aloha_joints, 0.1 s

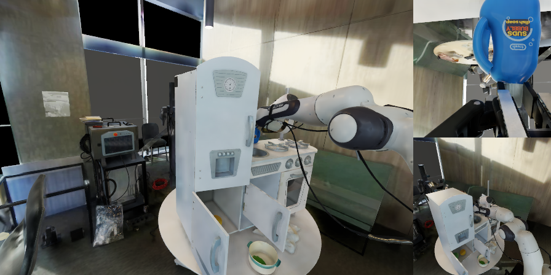R joints -13 37 -1 -71 17 168 -20, 896 -231 570, 86 -13 -49, 16 99 0, 24. Camera 44 492 747, 88 -40 -24, -41 -91 3
[-0.232, 0.650, -0.016, -1.233, 0.299, 2.934, -0.348, 0.27]

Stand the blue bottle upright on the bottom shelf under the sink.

[-0.230, 0.644, -0.019, -1.239, 0.298, 2.934, -0.345, 0.00]
